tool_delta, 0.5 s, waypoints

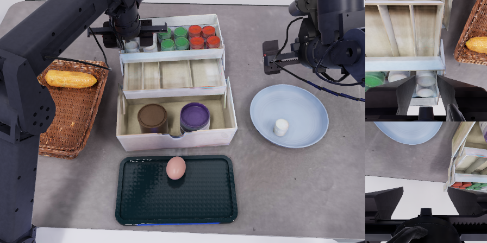R 217 485 490, -16 71 69, -98 -1 -21, 87. L -124 549 584, -4 92 38, -100 -2 -7, 33. Camera 715, 0 83 56, 100 0 0

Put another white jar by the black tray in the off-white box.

R500500500500500500501 L501497500500498499515
